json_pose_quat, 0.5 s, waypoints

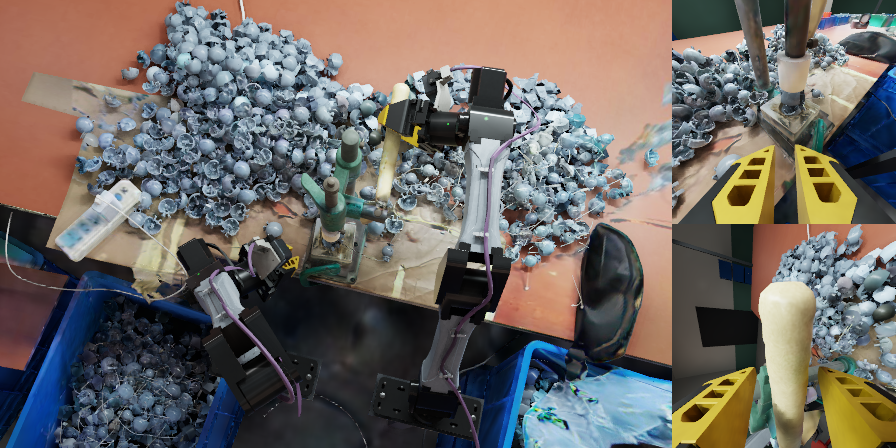R 443 25 258, 9 89 -44, 19 -45 -87, 57. L 209 160 83, 68 -62 -38, -67 -74 1, 15. Camera -111 -4 1378, 30 7 -95, 24 -97 0
{"right": {"position": [0.443, 0.025, 0.258], "rotation": [0.520, -0.848, -0.058, -0.086], "gripper": 0.057}, "left": {"position": [0.209, 0.160, 0.083], "rotation": [0.203, 0.776, -0.299, 0.517], "gripper": 0.015}}

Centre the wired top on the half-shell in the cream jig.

{"right": {"position": [0.439, 0.016, 0.267], "rotation": [0.530, -0.842, -0.057, -0.080], "gripper": 0.058}, "left": {"gripper": 0.014}}
